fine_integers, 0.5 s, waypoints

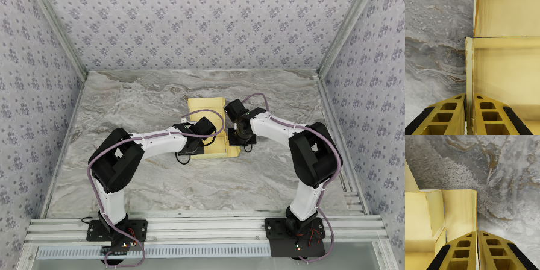R 324 -134 40, 24 3 -97, 3 -100 -2, 1. L 305 58 33, 41 4 -91, 5 -100 -2, 6. Camera -186 15 942, 52 -1 -86, -1 -100 0
32362,-13443,4021,-30965,-472,-3713,148,30521,5849,3331,-30394,-637,-6596,573

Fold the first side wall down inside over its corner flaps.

32429,-13336,4133,-31056,-498,-3731,0,30529,5848,3334,-30407,-636,-6602,0
